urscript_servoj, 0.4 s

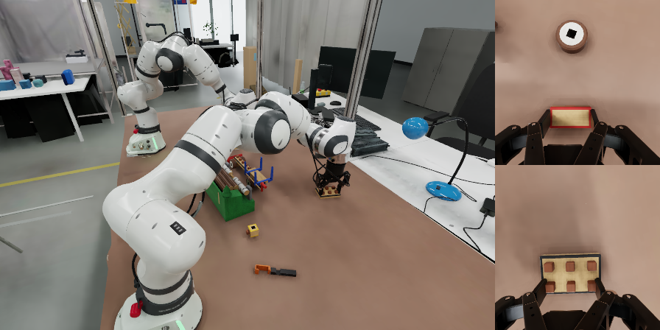R joints 31 57 -16 -68 17 125 -62, 710 -256 22, 1 0 -100, 97 -24 1, 77. L joints -57 39 31 -117 -26 160 -19, 595 289 17, 25 4 -97, 18 -98 1, 63. Camera 53 -936 716, 30 79 -53, 93 -36 0
servoj([0.5445, 0.9964, -0.2763, -1.1934, 0.2956, 2.1772, -1.0891]) # right
rq_move(29) # right
servoj([-0.9901, 0.6739, 0.5364, -2.0375, -0.4528, 2.7997, -0.3399]) # left
rq_move(71) # left

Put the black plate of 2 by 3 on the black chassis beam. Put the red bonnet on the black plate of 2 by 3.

servoj([0.5466, 0.9902, -0.2790, -1.1933, 0.2930, 2.1595, -1.0865]) # right
rq_move(147) # right
servoj([-0.9956, 0.6656, 0.5422, -2.0435, -0.4494, 2.7968, -0.3417]) # left
rq_move(190) # left
